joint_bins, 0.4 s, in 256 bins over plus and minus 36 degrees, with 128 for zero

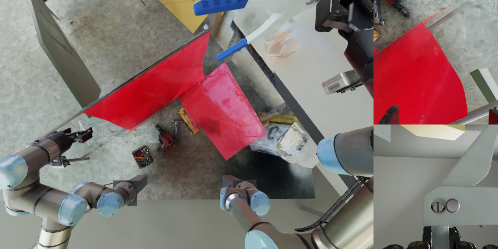R joints 86 -94 55 -133 -72 0, 556 -226 1366, 96 25 -14, -25 97 4, 19. L joints 73 -127 113 -104 -83 -15, 373 460 880, 48 0 -88, -1 100 -1, 88. Camera 290 11 1568, 15 -2 -99, 0 -100 2

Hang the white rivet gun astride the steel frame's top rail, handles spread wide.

172 173 135 81 129 160 0 128 128 128 128 128 128 255
